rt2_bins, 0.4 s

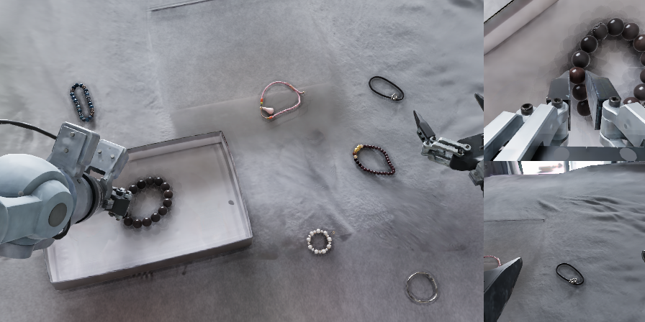R 542 -334 143, 93 26 -27, 27 -96 1, 101. L 430 162 41, 32 -18 -93, -39 -92 5, 14. Camera 152 -1 862, 38 -3 -92, -2 -100 2

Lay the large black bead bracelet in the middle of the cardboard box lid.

0 128 128 128 128 128 128 0 129 128 126 128 116 131 255
